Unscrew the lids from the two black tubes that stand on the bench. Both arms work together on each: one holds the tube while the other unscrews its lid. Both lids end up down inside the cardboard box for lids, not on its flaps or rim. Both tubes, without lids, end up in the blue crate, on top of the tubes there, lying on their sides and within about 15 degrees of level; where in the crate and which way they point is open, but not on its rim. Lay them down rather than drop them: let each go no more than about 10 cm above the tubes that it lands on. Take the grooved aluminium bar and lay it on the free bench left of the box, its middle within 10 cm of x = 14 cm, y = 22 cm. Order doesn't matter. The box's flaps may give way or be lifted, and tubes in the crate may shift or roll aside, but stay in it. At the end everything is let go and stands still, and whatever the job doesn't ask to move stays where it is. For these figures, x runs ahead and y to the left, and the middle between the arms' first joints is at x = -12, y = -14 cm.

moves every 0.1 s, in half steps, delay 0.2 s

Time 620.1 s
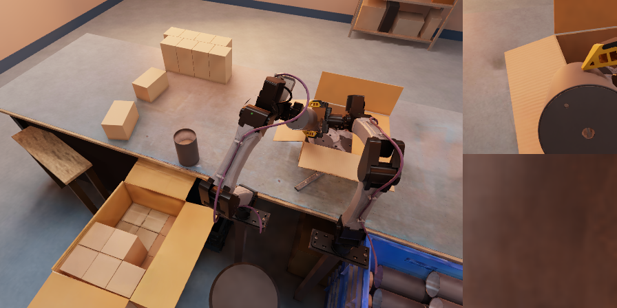C550 R577683450412524541489573433093 L547649435551541575583500444092

R556426506546514485490 L573540508494520499500
R550436517543516481490 L574540505494520499500
R531442519540512480490 L572538509494518499500
R519442519540508483490 L566530511496516498500
R509438516539502486490 L554522512498514497500
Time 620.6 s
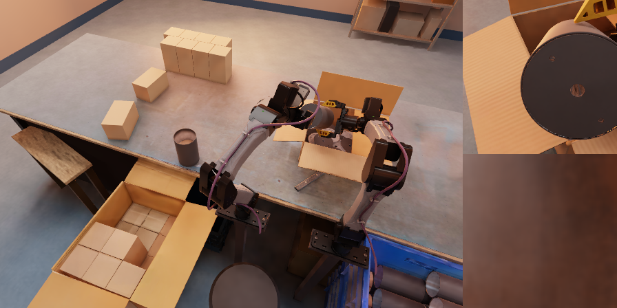C550 R589684452419526552483575436093 L560659436558548566575499434092

R501434512540500487490 L547518513498512497500
R500432510539498489490 L540514513499512496500
R499432508540496490490 L537514513499510496500
R499430508540496490490 L533514511498510497500
R498430507540494490490 L530512510499510498500
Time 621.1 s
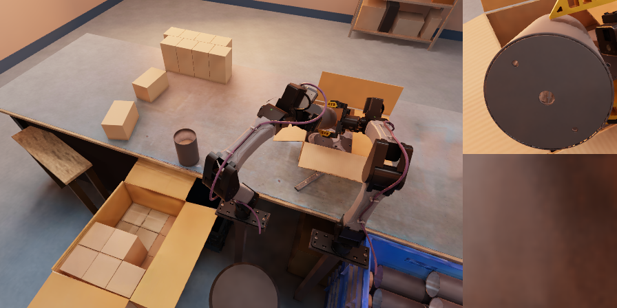C550 R591685453422529556483575436093 L568664438563549560570498429092

R498430507540494490490 L526510508499508498500
R498430507540494490490 L524510509500508500500
R498430507540494490490 L524510509500508500500
R498428507540494490490 L524512509500508500500
R498430507540496490490 L519510506500508500500
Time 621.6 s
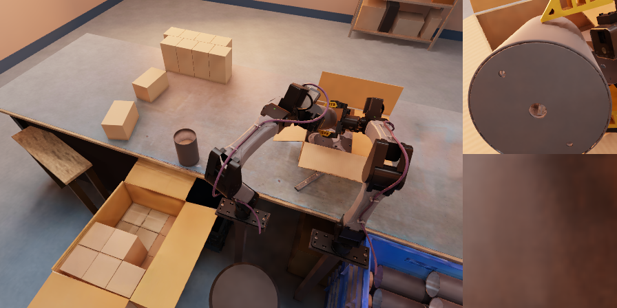C550 R591685453422529556483575437093 L571666440564550558569497428092

R498430507538496491490 L515506504500508500500
R498432507537496493490 L514506502500506500500
R496434505537496493490 L512506503
R496434505535496494490 L510504503
R496436505535496494490 L510504503
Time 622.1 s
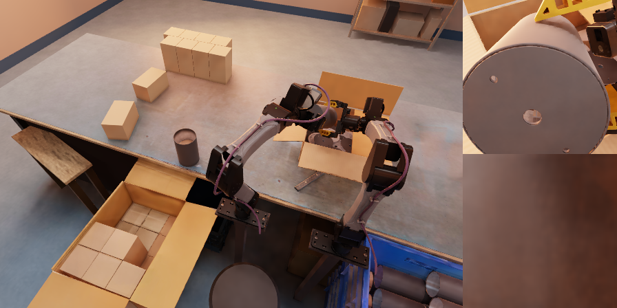C550 R591685453422529556484577438093 L572666440565550557568497427093

R497436502532496493490 L510504503
R497438502532496493490 L510504503
R496438501531496495490 L510504503
R496438501531496495490 L510504503
R496438501531496495490 L506502501
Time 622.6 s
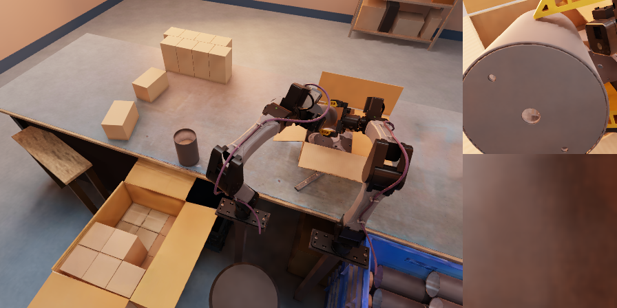C550 R591684454423528557484578439093 L573667440565550557567497426093

R496438501531496495490
R496438501531496495490
R497440502531496495490
R497448502526496495490
R496464505520496497490
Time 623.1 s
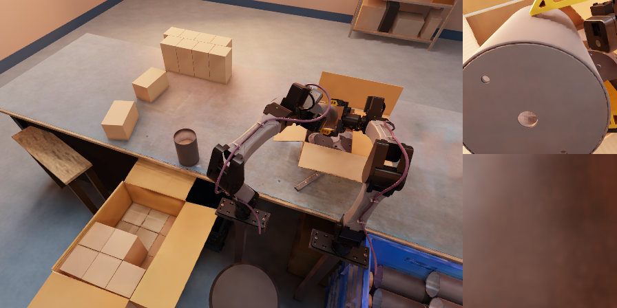C550 R591682453423527557485580442093 L573667441566550556567497425093

R498478507514496499490
R499484508513498498490
R500484507513498498490
R502484509513498498490
R502484509512498499490
R500486507512498499490
R502484509512498499490
R502486509512498499490
R502486509512498499490
R502486509512498499490 L502502506500502497500
R502486509510498497490 L503504510504502495500
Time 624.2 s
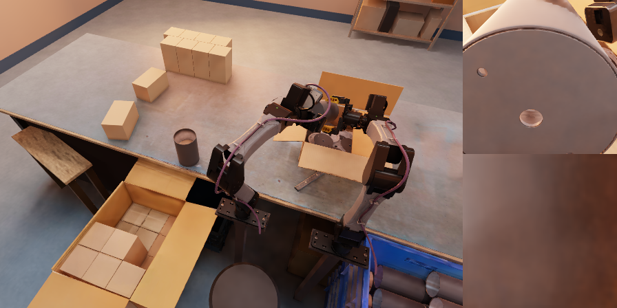C550 R591678453422524558486583446093 L574667441566550556566497425093

R502486509510500497490 L504506515504504492500
R502486509510500497490 L503502518504504492500
R502486509510500497490 L499492516504502492500
R502488509510500497490 L500488510505502494500
R502488509510500497490 L500492507
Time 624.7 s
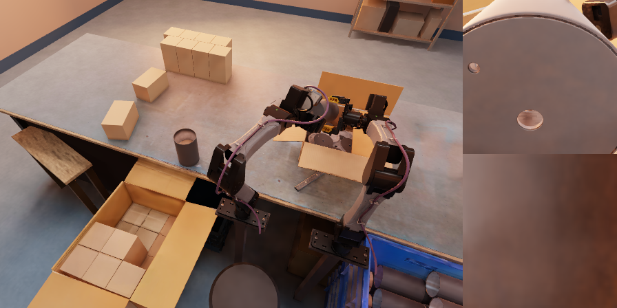C550 R591678453422524558486584447093 L574669442568549555564496424093

R502488509509500498490 L499496506
R500490507509500498490 L496496505
R500490507509500498490 L496498505
R500490507509500498490 L496498505
R500492507506500498490 L496498505
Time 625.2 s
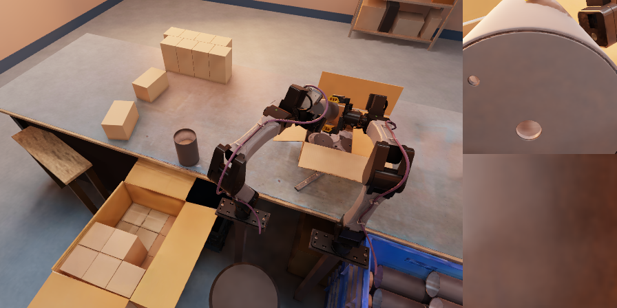C550 R591678453422524558487584448093 L575668442570546554563496423093

R501492504506500498490 L496498505
R501492504506500498490 L495498504
R499492506506500498490 L495498504
R501492504506500498490 L494498505
R501492504506500498490 L494498505
R501494504506500498490 L495498504
R499494506506500498490 L495498504
R499492506506500498490 L494498505
R501492504506500498490 L494498505
R501494504506500498490 L494498505
R501494504506500498490 L494498505
R499492506506500498490 L494498505
R499492506506500498490 L495498504
R499492506506500498490
R501494504506500498490
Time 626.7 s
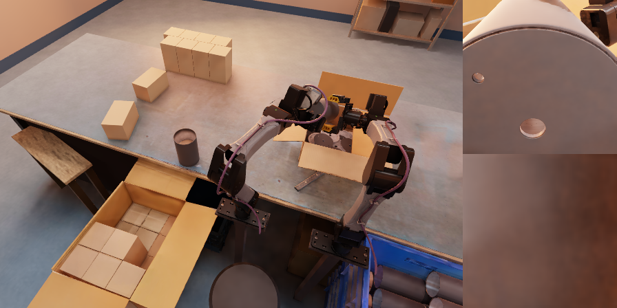C550 R591677453422523558487585448093 L575668443570546555564496423093

R499492506506500498490
R501494504506500498490
R501494504 L500496503502498499500
R501494504506500498490 L499494506503496498500
R499494506506500498490 L499494506
R501492504506500498490 L499496506
R501494504 L502498509
R501494504 L506502511
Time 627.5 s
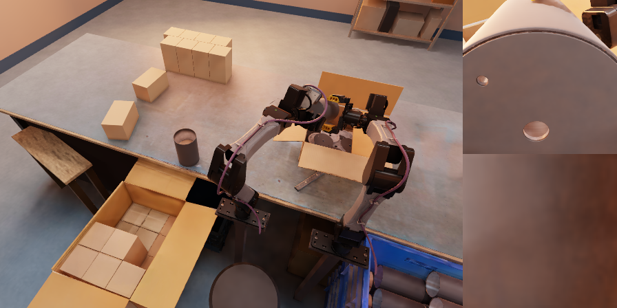C550 R591677453422523558487585449093 L575668443570545555564496423093

R501494504 L506504511
R501494504 L510510513
R501494504 L512514516
R501494504 L512518516
R500494503 L508516511
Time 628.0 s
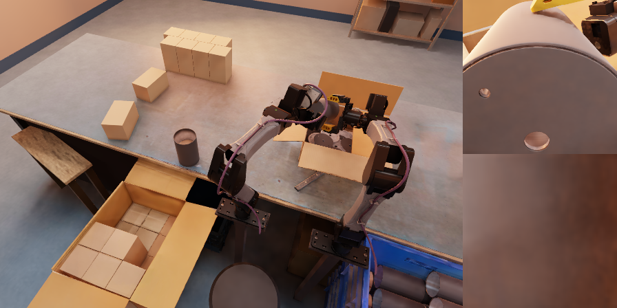C550 R591677454422523558487585449093 L576667444571543556564496423093

R500496503 L507514510
R498496501 L504514509
L504516509498496504500
L503516508498496504500
L505516506498496504500
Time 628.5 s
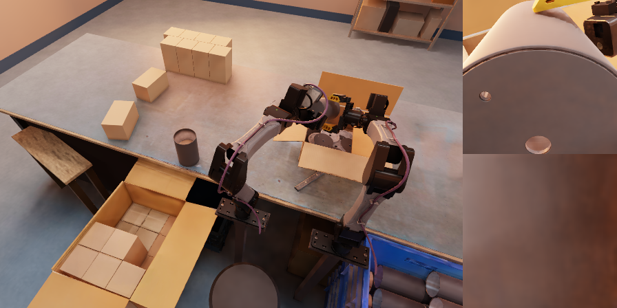C550 R592677454423523559487586450093 L576667445571543556564496423093

L505516506498496504500
L503516508495496504500
L503516508495496504500
L503516508495496504500
L505516506496496505500
L503516508496496505500
L503516508495496504500
L503516508495496504500
L505516506495496504500
L505516506496496505500
L503516508496496505500
L503516508495496504500
L503516508495496504500
L505516506495496504500
L505516506496496505500
L503516508496496505500
L503516508495496504500
L503516508495496504500
L505516506495496504500
L497512500496496505500
L492508496496496505500
L488506494495496504500
L488506497496494505500
L488508497498490507500
L486510498498490507500
L487510500498490507500
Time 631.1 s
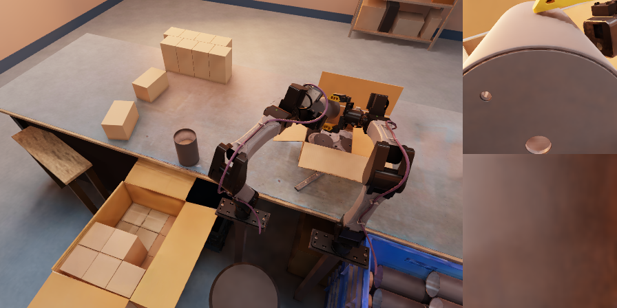C550 R592676454423522559487586451093 L576667445571542557564497423093

R502504503 L493512500496492505500
R502506503 L498516504496494505500
R502506503 L498516504496494505500
R502506503 L500518507496494505500
R504506502 L504520509496494505500
R504506502 L504520509496494505500
R502506503 L504520509496494505500
R502506503 L503520510496494505500
R502506503 L503520510496492505500
R501506502 L502518509496494505500
R500506503 L500518507496494505500
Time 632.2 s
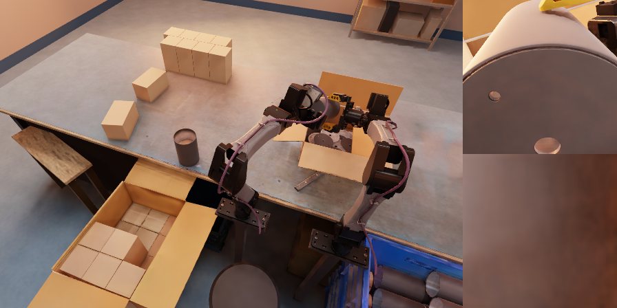C550 R592676454422521559487586451093 L576667445570542558565497424093

R500506503 L500520507496494505500
R498506501 L500518507496494505500
R498506501 L500520507496494505500
R498506501 L500520507496494505500
R498506501 L500518507496494505500
R498506501 L500518507496494505500
R498506501 L500518507495494506500
R498506501 L500518507496494505500
R498506501 L500518507496494505500
R497504500 L499518506496494505500
R497504500 L499518506496494505500
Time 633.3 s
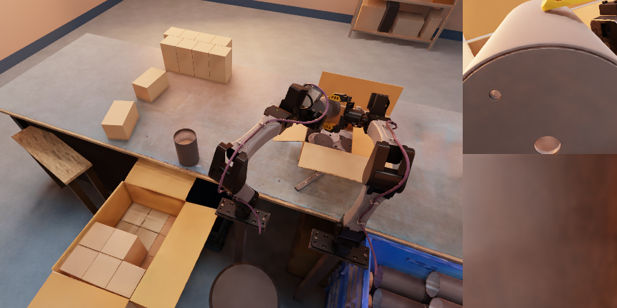C550 R592676454423522560487586451093 L576667446569542559565498424093

R497504500 L499518506496494505500
R497504500 L499518506495494504500
R497504500 L499518506495494504500
R497504500 L499518506495496504500
L501518504495496504500
L501518504495496504500
L501518504495496504500
R499504498 L501518504494496505500
R499504498 L493512498495496504500
L487508492495496504500
L484506489495496504500
R498502497 L488506487495498504500
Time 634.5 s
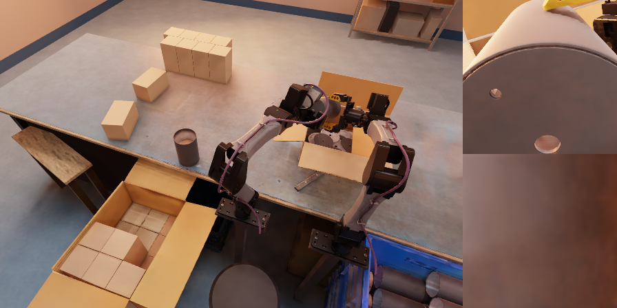C550 R592676454423522560487586451093 L576667446569542559566498425093

L489506486495498504500
L490506487495500504500
L490506487495500504500
L496508491495500504500
L500512493495500504500
L501512494495500504500
L503514498495500504500
L506516501495500504500
L506516501495500504500
L506516501495500504500
L506516501495500504500
L506516501495500504500
L506514501495500504500
L504514499495500504500
R496498498 L503514500495500504500
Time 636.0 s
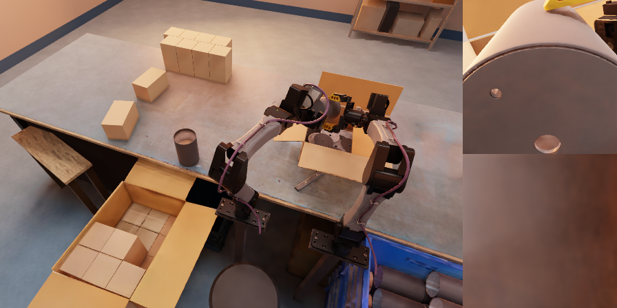C550 R592677454424523560487586450093 L576667446569542559566498425093

R496498498 L502514499495500504500
R496498498 L495510494495500504500
R496498498 L492506489495500504500
R496498498 L489504488495500504500
R496498498 L485502484495500504500
R496498498 L483500480495500504500
R496498498 L478498477495500504500
L478496477495500504500
L478496477495500504500
R504502502 L476496478495500504500
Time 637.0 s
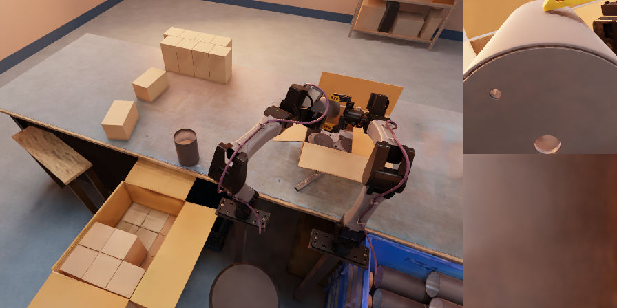C550 R591676454422522559487586450093 L575667445569542559566498425093

R506504505 L479498478495500504500
R508504504 L481494481
R509504506 L482492483
R509504506 L482492483
R509504506 L482492483
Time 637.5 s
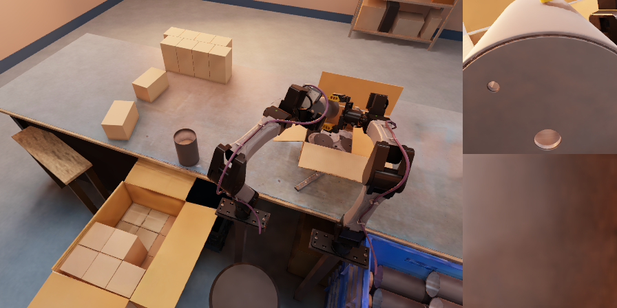C550 R591676453421521558487586451093 L575668444568544559566498425093

R509504506 L484490485
R509504506 L484490485
R509504506 L484490485
R509506506 L484490485
R509504506 L484490485
R509504506 L484490485
R510504507 L486486488
R510506507500506497490 L491482492
R510506507500506497490 L498484497
R510506507500506497490 L500488500
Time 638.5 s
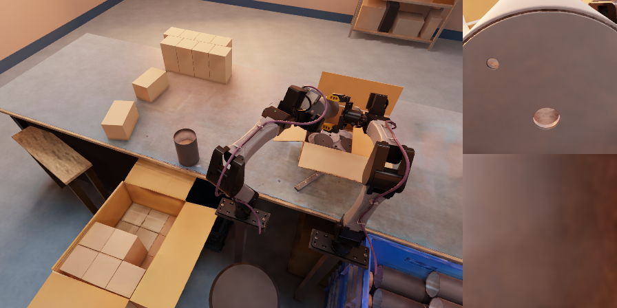C550 R590676453421521557487586451093 L573668442568546558566497425093

R512506509499506496490 L501486502
R512506509499506496490 L501486502
R512506509499506496490 L501486502
R512506509499508496490 L501486502
R512506509499508496490 L501486502
R512506509499508496490 L501486502
